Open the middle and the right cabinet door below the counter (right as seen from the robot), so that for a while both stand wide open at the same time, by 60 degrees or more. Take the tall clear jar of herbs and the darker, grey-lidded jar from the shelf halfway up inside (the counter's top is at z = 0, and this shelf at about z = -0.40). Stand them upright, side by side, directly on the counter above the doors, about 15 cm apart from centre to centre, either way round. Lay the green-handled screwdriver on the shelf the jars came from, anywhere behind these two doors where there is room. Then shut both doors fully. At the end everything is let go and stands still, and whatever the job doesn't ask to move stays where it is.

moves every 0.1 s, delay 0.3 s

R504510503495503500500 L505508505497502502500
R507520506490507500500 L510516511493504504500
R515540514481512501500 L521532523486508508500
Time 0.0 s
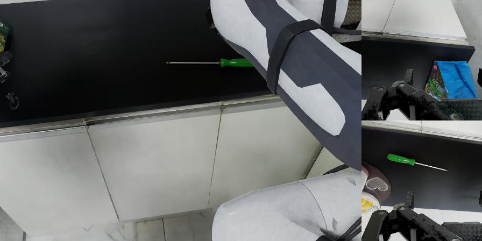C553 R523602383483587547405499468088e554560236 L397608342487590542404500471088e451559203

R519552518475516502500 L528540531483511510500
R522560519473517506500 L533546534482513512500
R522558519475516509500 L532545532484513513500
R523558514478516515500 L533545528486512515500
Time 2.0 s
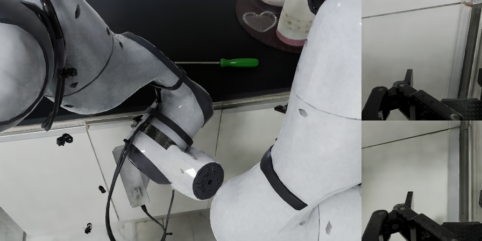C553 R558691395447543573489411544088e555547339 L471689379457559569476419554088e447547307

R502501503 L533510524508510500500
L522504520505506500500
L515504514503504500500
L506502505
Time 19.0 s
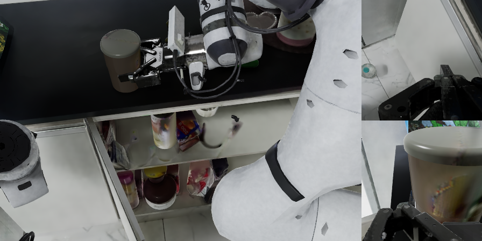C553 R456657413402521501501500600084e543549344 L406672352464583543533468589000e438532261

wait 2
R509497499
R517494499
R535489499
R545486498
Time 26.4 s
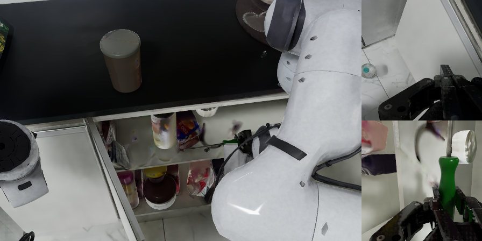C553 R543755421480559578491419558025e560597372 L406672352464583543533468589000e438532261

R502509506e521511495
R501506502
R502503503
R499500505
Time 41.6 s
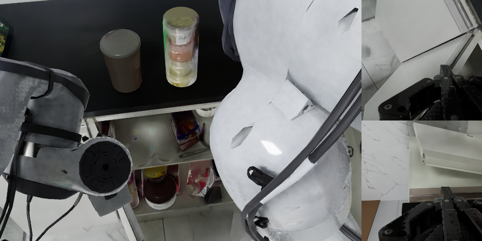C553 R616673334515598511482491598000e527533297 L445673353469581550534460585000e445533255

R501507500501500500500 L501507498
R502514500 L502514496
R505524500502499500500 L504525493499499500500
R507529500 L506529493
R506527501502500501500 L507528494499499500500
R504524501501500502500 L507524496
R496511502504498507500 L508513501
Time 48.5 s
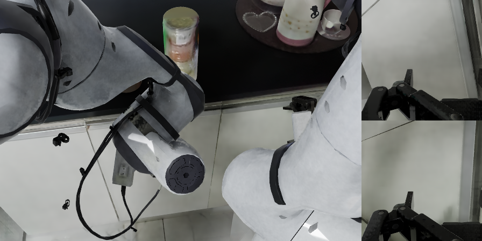C553 R565690391464569563484429569088e556538319 L479690379477570567512434574088e447543301

hold
hold
hold
hold
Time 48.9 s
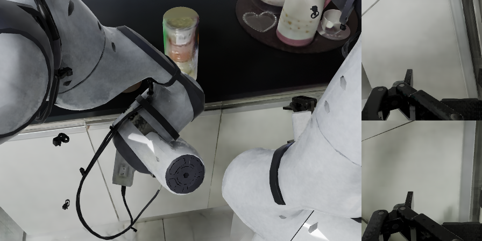C553 R565690391464569563484429569088e556538319 L479690379477570567512434574088e447543301

hold
hold
hold
hold
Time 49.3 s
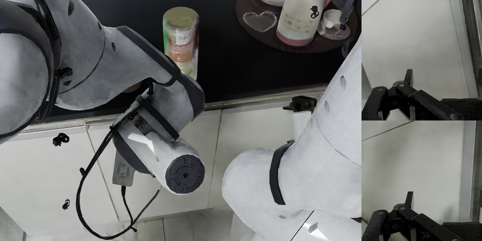C553 R565690391464569563484429569088e556538319 L479690379477570567512434574088e447543301

done
